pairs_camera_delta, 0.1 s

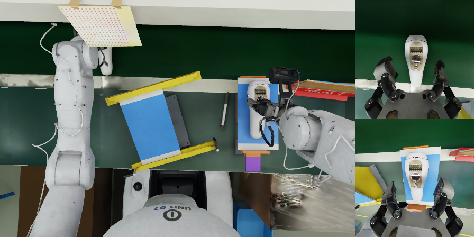R 272 -53 789, -11 -37 92, 99 4 13, 104. L -280 -285 894, -3 -48 88, 100 -7 -1, 99. Camera 962, -1 -3 -100

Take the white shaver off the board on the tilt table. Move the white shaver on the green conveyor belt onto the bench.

R: position x=+0 y=-2 z=+10 rotation rx=+0.1 ry=+0.0 rz=+0.0 grip=-1 | L: position x=+1 y=-3 z=+9 rotation rx=+0.1 ry=+0.1 rz=+0.1 grip=+1
